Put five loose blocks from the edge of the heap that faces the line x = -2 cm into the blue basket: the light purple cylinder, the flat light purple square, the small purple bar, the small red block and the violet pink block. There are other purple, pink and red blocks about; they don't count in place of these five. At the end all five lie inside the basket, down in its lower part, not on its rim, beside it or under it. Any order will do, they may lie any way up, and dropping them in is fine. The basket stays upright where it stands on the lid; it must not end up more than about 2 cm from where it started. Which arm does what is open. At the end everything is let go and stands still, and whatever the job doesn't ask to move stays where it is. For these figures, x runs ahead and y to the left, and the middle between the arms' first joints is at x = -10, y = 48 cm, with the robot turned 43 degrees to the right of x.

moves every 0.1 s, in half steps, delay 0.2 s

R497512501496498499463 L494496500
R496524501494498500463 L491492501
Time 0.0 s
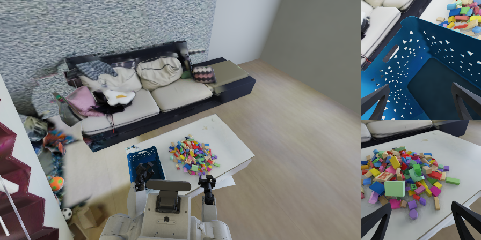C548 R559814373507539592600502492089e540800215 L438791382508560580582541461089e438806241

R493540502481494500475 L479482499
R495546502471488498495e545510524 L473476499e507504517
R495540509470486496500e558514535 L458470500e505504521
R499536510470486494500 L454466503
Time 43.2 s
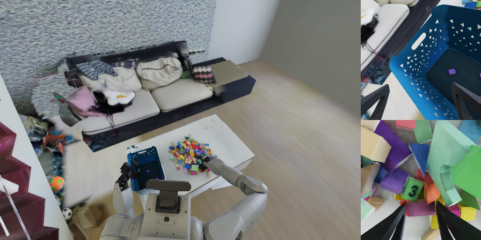C548 R560850404491598515584500555041e621746318 L413782379508560580582541461089e435808249

hold
hold
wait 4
R496488494500500500461
R493474491500500500461
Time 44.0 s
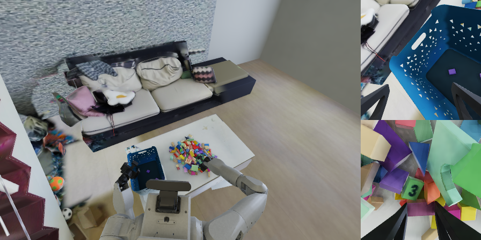C548 R560850404491599514584500555038e621746318 L413782379508560580582541461089e435808249

R486450487501498503462
R486430491
R492420493
R491416495
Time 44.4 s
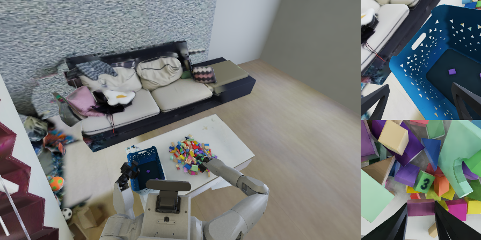C548 R557846400490599512583501555038e623745317 L413782379508560580582541461089e435808249

R482418496508498503490
R477418499509496503490
R467424497509496505490
R462430493508496507490
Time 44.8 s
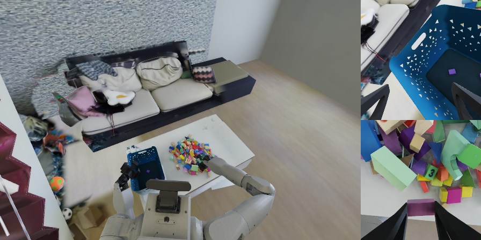C548 R554832398489598514583501556038e627737316 L413782379508560580582541461089e435808249

R453434496511494506490
R449438495511494506490
R445446494508494507490
R441446494508496507490
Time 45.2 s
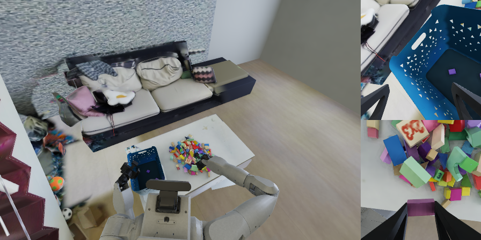C548 R546820396486597518581501559038e629733315 L413782379508560580582541461089e435808249

R437450499510496508490
R431454497510494508490
R427458498510492508490
R425458497510492508490
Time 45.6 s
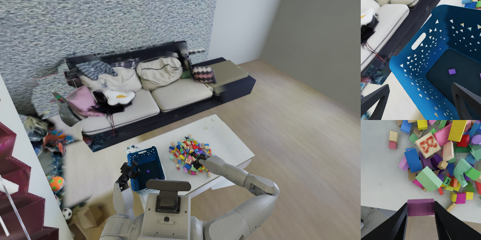C548 R537812394482596522580501560038e628733316 L413782379508560580582541461089e435808249

R424458499508494507490e480488533
R425460497508494507490e478488535
R423458501510494508490
R422460500512494508490
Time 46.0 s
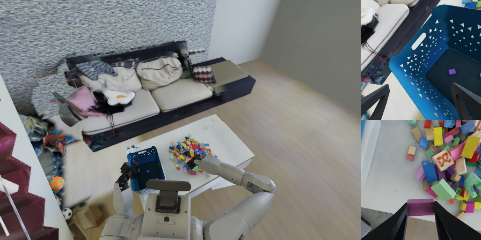C548 R523806392477594525577502564038e625733321 L413782379508560580582541461089e435808249

R423466497510494508490
R421468496508494507490
R421468496507494509490
R421468496507492509490
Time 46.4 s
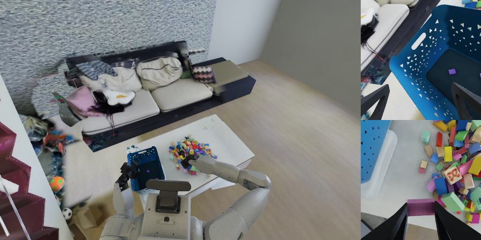C548 R510800392472591530575501566038e620733327 L413782379508560580582541461089e435808249

R422470494508494507490e464496538
R421472496510494508490e461494539
R417468497510492508490
R418468497510494508490
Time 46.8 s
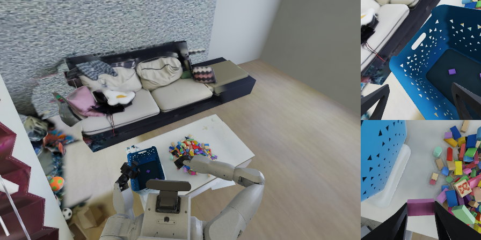C548 R496796391467589532572502569038e614734333 L413782379508560580582541461089e435808249

R421472496510494508490
R420474493508494507490
R422476494508494507490
R419476495508494507490
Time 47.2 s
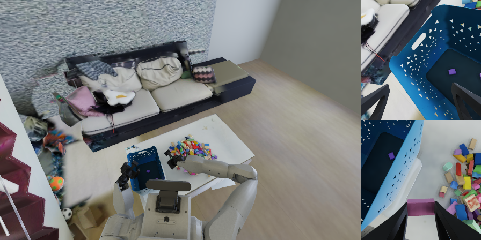C548 R482792390462585535569501572038e606735340 L413782379508560580582541461089e435808249

R419478495507494509490
R419478495508496507490
R425480495506496506490
R434484494505496504490
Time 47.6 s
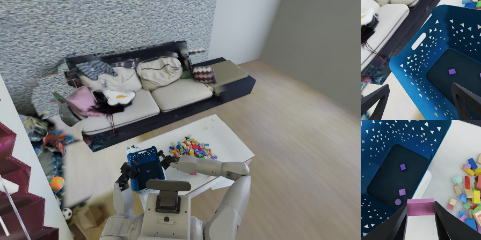C548 R467789389457582537567501575038e597737346 L413782379508560580582541461089e435808249

R446486496505498504490
R456488498
R463490496e473488518
R471492498e478484516
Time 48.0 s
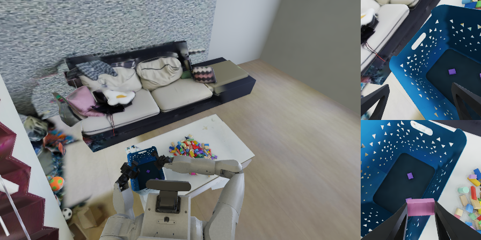C548 R456787388455580539565500576038e588738350 L413782379508560580582541461089e435808249

R477490500
R480486504
R480490502
R480490502
